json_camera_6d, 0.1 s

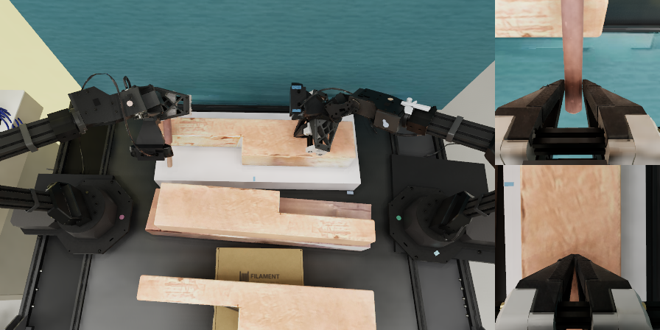R 127 -79 843, -50 27 82, 4 -94 33, 0. L -202 -142 803, -2 -12 99, -100 0 -2, 18. Camera 915, 0 -35 -94
{"right": {"position": [0.127, -0.079, 0.843], "rotation": [-0.867, -0.197, -0.457, 0.039, -0.942, 0.333], "gripper": 0.000}, "left": {"position": [-0.202, -0.142, 0.803], "rotation": [-0.004, 0.993, 0.115, -1.000, -0.003, -0.016], "gripper": 0.018}}

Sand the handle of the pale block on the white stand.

{"right": {"position": [0.128, -0.071, 0.857], "rotation": [-0.884, -0.191, -0.426, 0.034, -0.937, 0.348], "gripper": 0.000}, "left": {"position": [-0.223, -0.142, 0.802], "rotation": [0.000, 0.991, 0.130, -1.000, 0.001, -0.007], "gripper": 0.000}}
